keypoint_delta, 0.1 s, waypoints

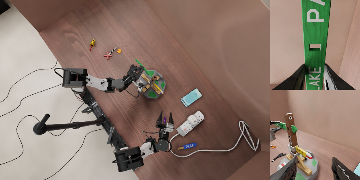R 183 1187 35, 13 -4 99, 99 8 -13, 46. L 42 1186 309, 75 -1 66, -1 100 2, 26. Camera 1406, 0 99 15, 100 0 0

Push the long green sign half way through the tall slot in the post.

R499500500497500501506501499 L503499496498497501498506501
